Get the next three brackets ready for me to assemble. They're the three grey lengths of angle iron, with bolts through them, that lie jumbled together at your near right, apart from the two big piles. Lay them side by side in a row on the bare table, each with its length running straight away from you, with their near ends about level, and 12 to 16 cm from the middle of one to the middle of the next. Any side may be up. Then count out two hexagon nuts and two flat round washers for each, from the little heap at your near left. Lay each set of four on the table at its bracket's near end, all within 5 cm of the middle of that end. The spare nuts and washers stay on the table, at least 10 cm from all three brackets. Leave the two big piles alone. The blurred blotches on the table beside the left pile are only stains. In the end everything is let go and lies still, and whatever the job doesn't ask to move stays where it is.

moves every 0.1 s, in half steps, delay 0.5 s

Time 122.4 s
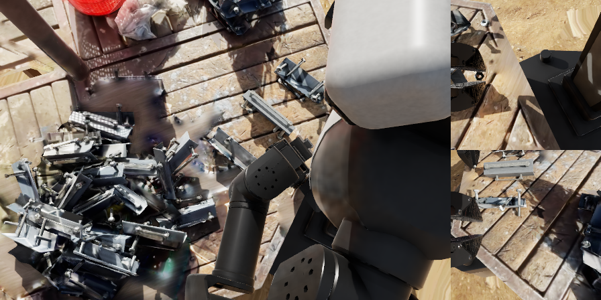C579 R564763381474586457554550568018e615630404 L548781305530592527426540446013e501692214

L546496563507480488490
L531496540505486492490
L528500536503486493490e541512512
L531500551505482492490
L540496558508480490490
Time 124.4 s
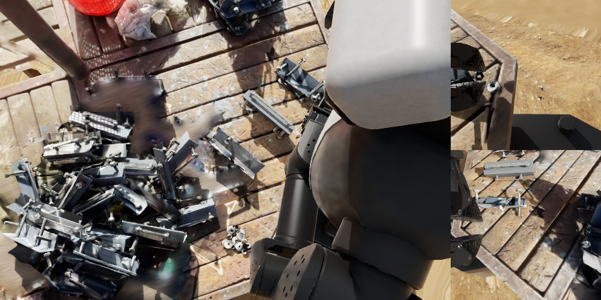C579 R564763381474586457554550568018e615630404 L570786341529580552462559429013e528701230

hold
hold
hold
hold
hold
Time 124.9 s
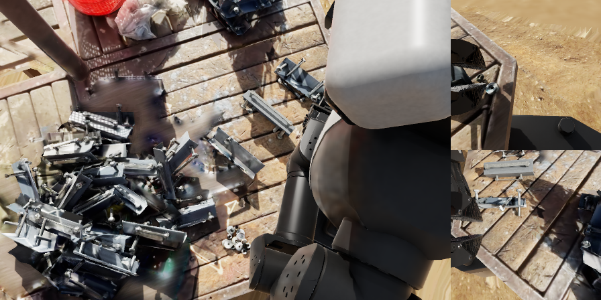C579 R564763381474586457554550568018e615630404 L571786342529580552463560429020e528701232

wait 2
L483474470498504501500
L464446440495508503500
L451462432493510507500
L452486441494510509500
L455502438493512507500
L466502458494508506500
L462502460495508508500
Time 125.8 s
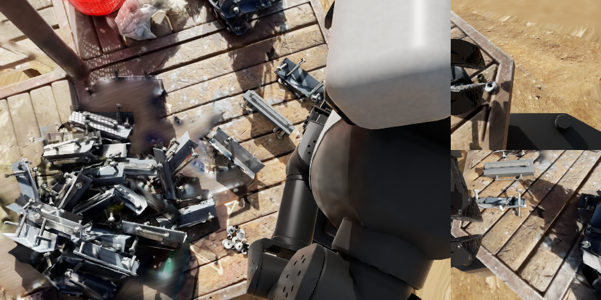C579 R564763381474586457554550568018e615630404 L571784339530581551461559429020e527701230

L465500449493512507500
L454506437489514509500
L467502460494510506500
L468502459494508506500
L466502448493512507500
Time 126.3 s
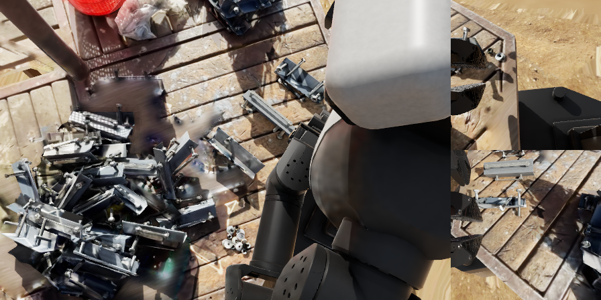C579 R564763381474586457554550568018e615630404 L561780322530586541451551430020e516698218

L457504437491514508500
L468502459494508506500
L470502457494508506500
L468502447493512507500
L456506436491514508500
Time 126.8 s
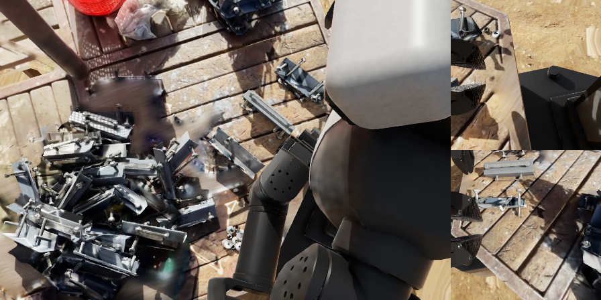C579 R564763381474586457554550568018e615630404 L553781309529590532441543432020e509694212

L467502457494510506500
L468502459494508506500
L468502447493512507500e490484480
L458506435489514509500
L467502460493508507500
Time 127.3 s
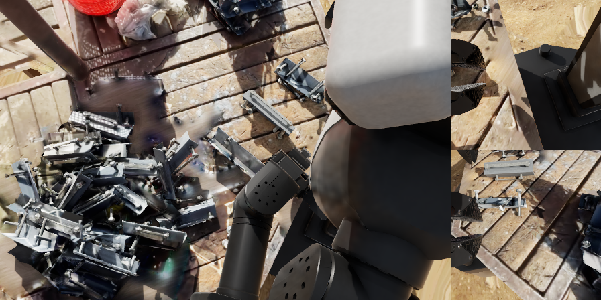C579 R564763381474586457554550568018e615630404 L546782297527593524433536435020e503690207

L467502460494508506500
L465502449493512507500
L456504436491512508500
L470502457494508506500
L470502457494510506500
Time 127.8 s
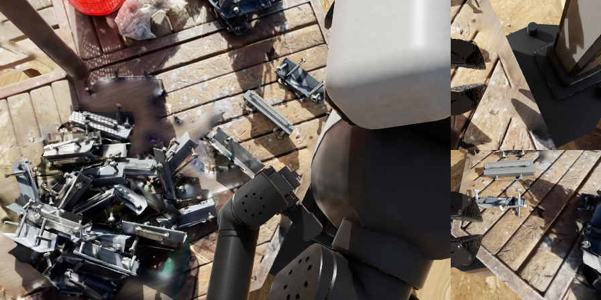C579 R564763381474586457554550568018e615630404 L537783282523596514424526441020e499685202

L468502447492512505500
L459504436491514508500
L470502457494510506500
L473502458493508504500
L466502448493512507500
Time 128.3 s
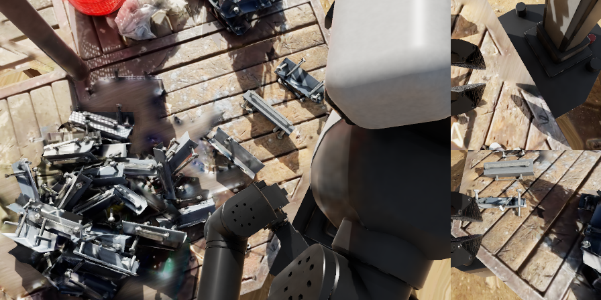C579 R564763381474586457554550568018e615630404 L529783269518598506417519447019e495680198

L460504438491514508500
L472502456493508504500
L475502466496506505500e504492488
L477502468496508505500e506494487
L482500469495506503500
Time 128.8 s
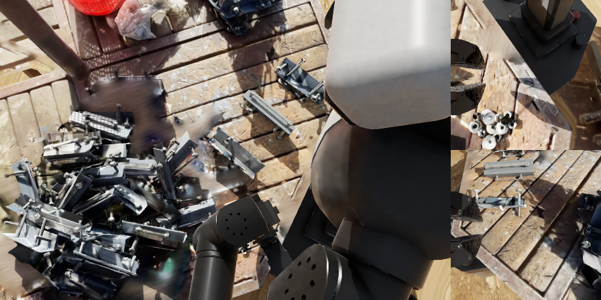C579 R564763381474586457554550568018e615630404 L522784258514599498412512454019e493676195

L486500478497504502500
L486502483497504502500
L489502486
L490502488499502503500
L491500487499504503500
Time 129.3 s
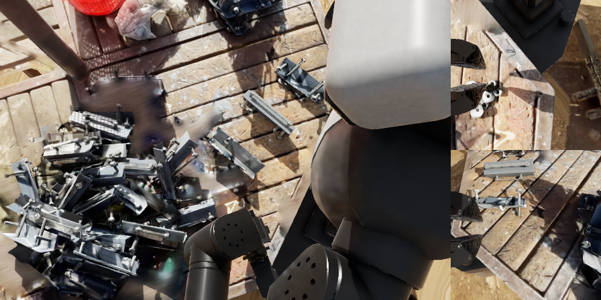C579 R564763381474586457554550568018e615630404 L514785245508599491408504462019e492673191

L493500490
L495500492498502501500
L492500491
L494500494
L496500498
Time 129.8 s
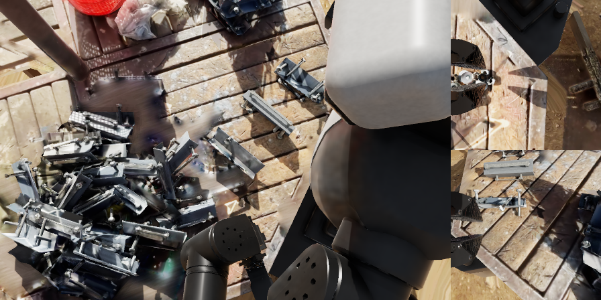C579 R564763381474586457554550568018e615630404 L511785241506599488406501465019e492671190

hold
hold
hold
L501504497500508500500
L503508493500512500500
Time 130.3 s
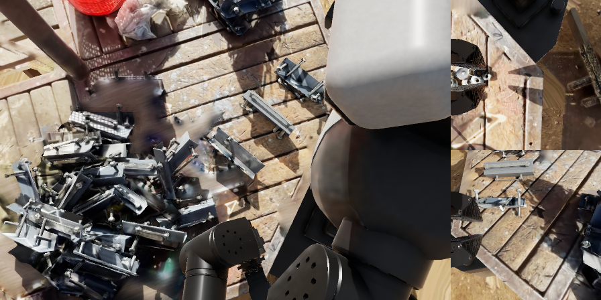C579 R564763381474586457554550568018e615630404 L510785238505599487406500466019e491670189

L506508494500514500500
L505504497500510500500
L504506502
L502510503
L501510502
L502512499
L502514499
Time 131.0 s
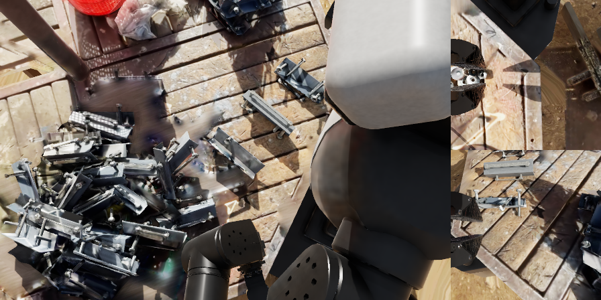C579 R564763381474586457554550568018e615630404 L510786237503599487404500473019e491671189

L503510501
L504510499
L503510501
L504506499499502498481
L504504502499502498481
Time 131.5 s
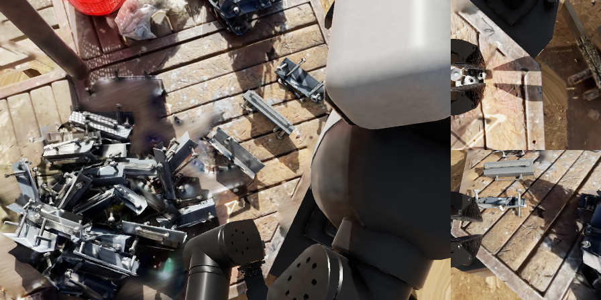C579 R564763381474586457554550568018e615630404 L510788237503599487403499475019e491672190

L500504500500500500488
L499504498500498500488
L500500500500500500488
hold
hold
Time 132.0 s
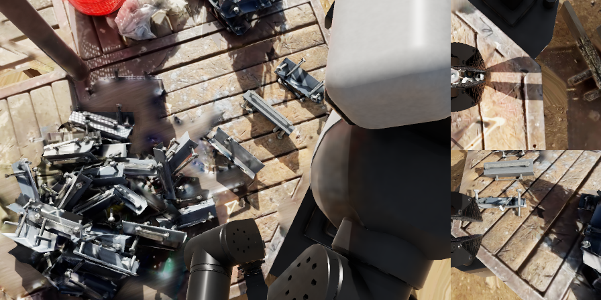C579 R564763381474586457554550568018e615630404 L511790237504599486403500475013e492672191

hold
L501478502
L502454503
L512462533505492497490
L522480560507488496490
L531490570508488495490
L536496570508486495490
L535500565508486495490
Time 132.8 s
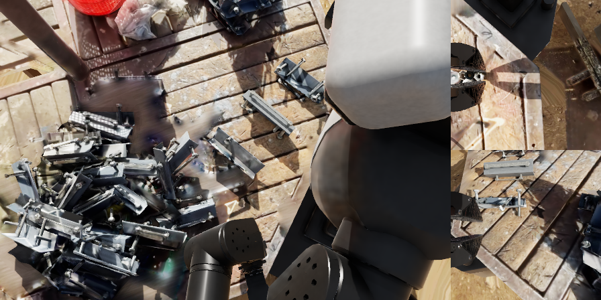C579 R564763381474586457554550568018e615630404 L512787237504599486403501476013e492672191

L537500569508486495490
L525500546505490497490
L526500547505492497490
L529500555506488494490
L539498570507486493490
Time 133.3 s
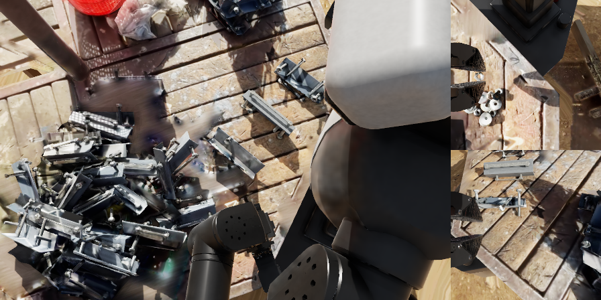C579 R564763381474586457554550568018e615630404 L518783251509599492406506466013e492675194

L523500547505490497490e521524517
L526500547507492496490e523524516
L530500557506488494490
L536498570507486493490
L526500547505490497490
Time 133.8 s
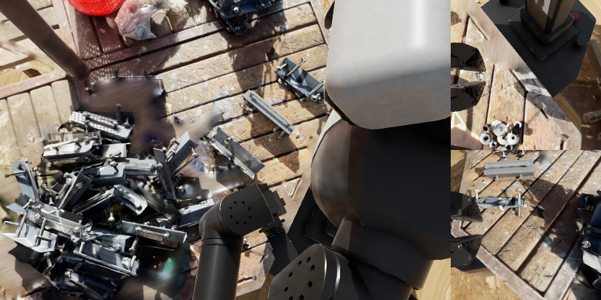C579 R564763381474586457554550568018e615630404 L526783265514599498410512458013e495681199

L525500546505490497490
L531500556506488494490
L537498569507486493490
L525500546504490495490
L525500546505492497490
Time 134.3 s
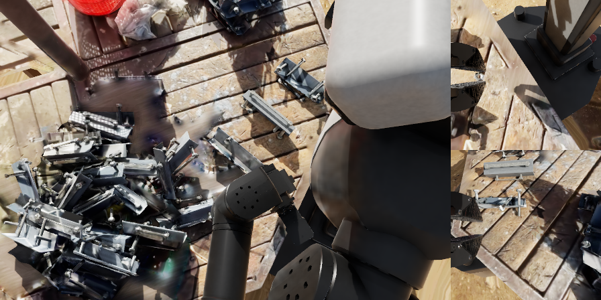C579 R564763381474586457554550568018e615630404 L533782278518598505415518451013e500687205

L527500556507488496490
L539498568507486493490
L528500546506490494490
L526498547506490494490
L528500558507488496490
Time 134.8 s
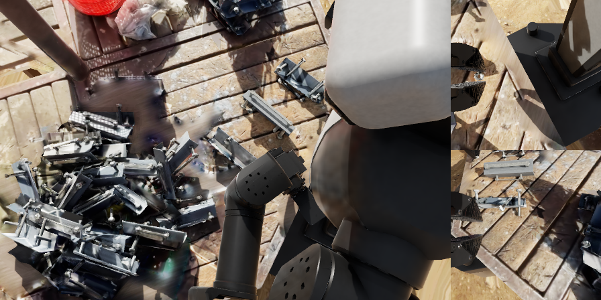C579 R564763381474586457554550568018e615630404 L540782291521597511420523444013e504692211

L539498570508486495490
L529498545504492495490
L528498544504492495490
L530500557506488494490e536514527
L538498561507488493490
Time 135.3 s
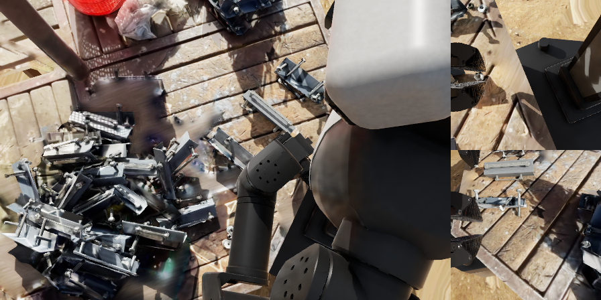C579 R564763381474586457554550568018e615630404 L547782304523596518427529438013e509695217

L528498546506490494490
L520510535504492495490
L516518528502494496490
L514520522
L514516517502496499490
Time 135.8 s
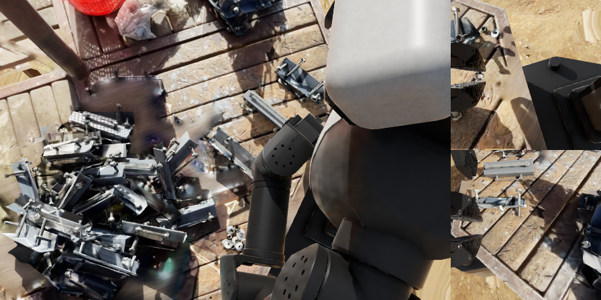C579 R564763381474586457554550568018e615630404 L555782318525593526434536434013e516699224

L510512515
L511510510
L509506511
L509506511501498497490e492498510
L507506510e490498511
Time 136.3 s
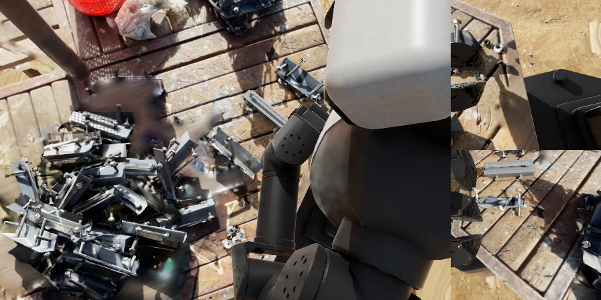C579 R564763381474586457554550568018e615630404 L559785326526592529439539431013e521700230

L503508508
L504506509
L502502506502498499514
L499500503503498501507
L500500500500498500505
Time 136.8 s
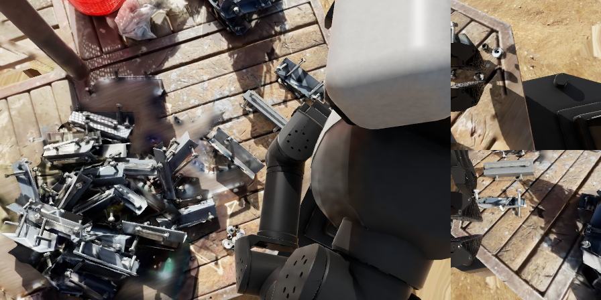C579 R564763381474586457554550568018e615630404 L561787329526592530440540431013e522701232

hold
hold
hold
hold
hold
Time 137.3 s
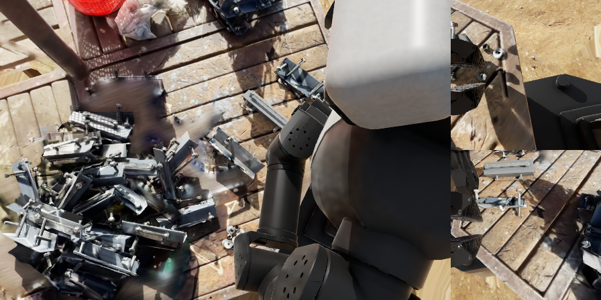C579 R564763381474586457554550568018e615630404 L561788330526591531441541431019e521700233

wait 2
L484470475498500501500
L468442451497500502500
L459458441495498503500
L461488440492496503500
L462504434491496504500
L476502459
L477502458494498502500
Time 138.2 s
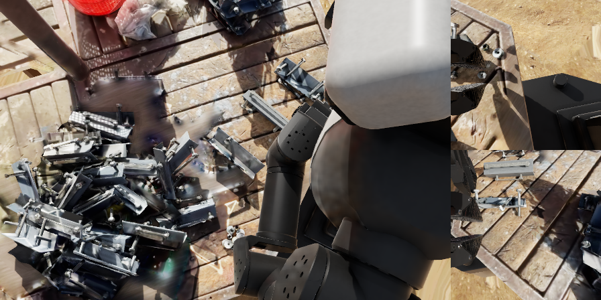C579 R564763381474586457554550568018e615630404 L560784327526592530441539430020e521700230

L471500447494498502500
L460506431491498504500
L476502456494498502500
L476502459494498502500
L471502447494498502500
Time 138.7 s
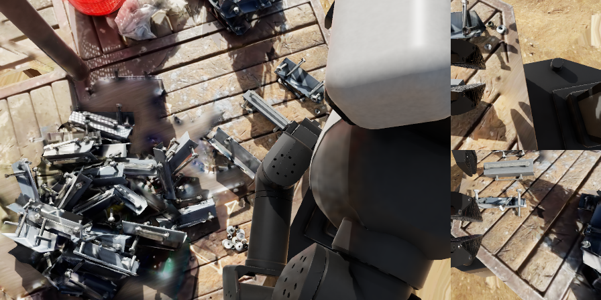C579 R564763381474586457554550568018e615630404 L552781313523594525442534426020e516698218

L460506431491496504500
L476502456494498502500
L476500459494498502500
L469500449492498503500
L459506433491498504500
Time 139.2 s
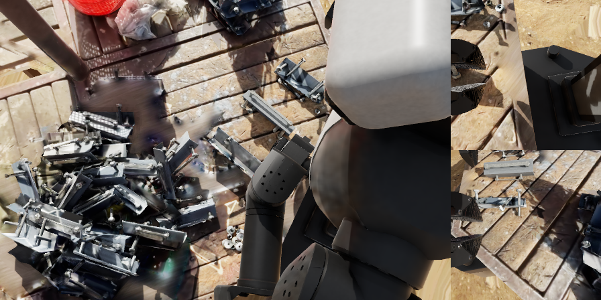C579 R564763381474586457554550568018e615630404 L545782301521596520443528423020e513695210

L477502458495498503500
L477502458495498503500
L472502446494498502500
L458504432491496504500
L474502457494498502500
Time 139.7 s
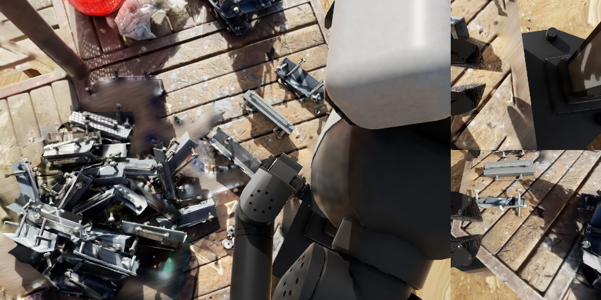C579 R564763381474586457554550568018e615630404 L538782289519597514444523420020e510691202

L477502458494498502500
L471502447492498503500
L461504432491498504500
L477500460
L476500459494498502500e501484480
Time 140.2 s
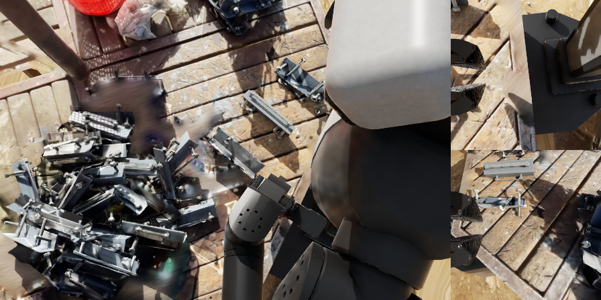C579 R564763381474586457554550568018e615630404 L530783275517598508445516418020e507685194

L471500447494496502500e501478476
L463504436491496504500
L476502456494498502500
L484502468496498501500
L481502467496498501500
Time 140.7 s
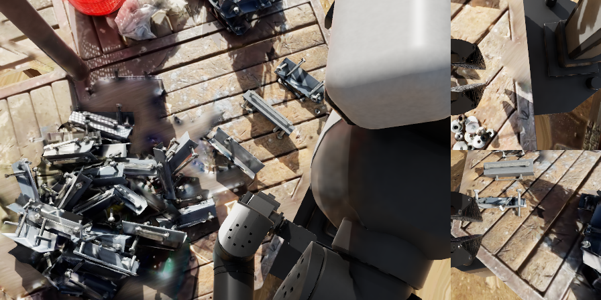C579 R564763381474586457554550568018e615630404 L523784263515599502446510416020e505679188

L481502467497500502500
L484502472497500502500
L489500479
L490500485497498499500
L491500487
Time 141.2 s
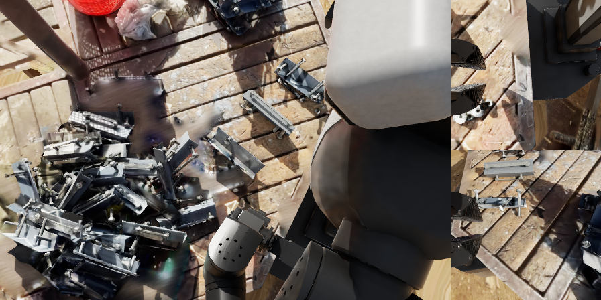C579 R564763381474586457554550568018e615630404 L517784252513599497448504414020e504675183

L492500488
L492500488498500501500
L492502488
L492502488
L495500492
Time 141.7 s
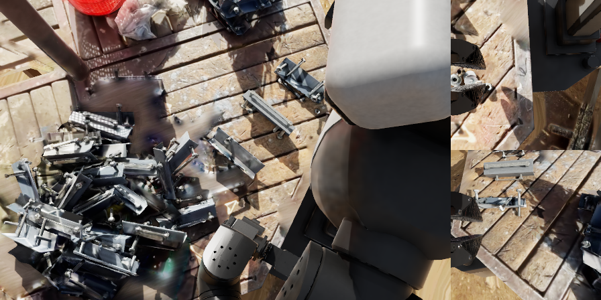C579 R564763381474586457554550568018e615630404 L514785246513599495449502414020e503672181

L498500497
hold
hold
hold
L497498495
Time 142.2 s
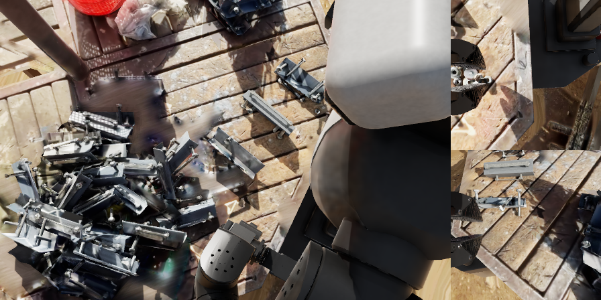C579 R564763381474586457554550568018e615630404 L513785243512599494449501414020e503671181

L496498491498500501500
L495498489
L497504492
L497508495
L498512497
L502512499
L503508501
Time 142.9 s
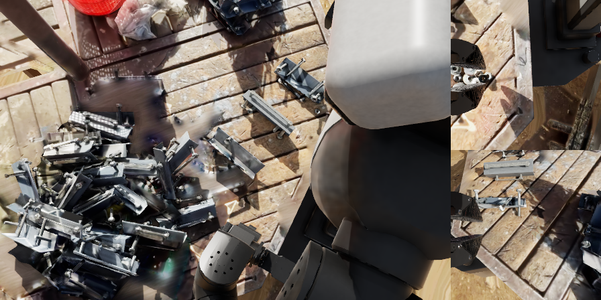C579 R564763381474586457554550568018e615630404 L512785242512599493449500414020e502670180

L503508501
L503510501
L502508499500500500481
L502504499500500500481
L500500500500500500488
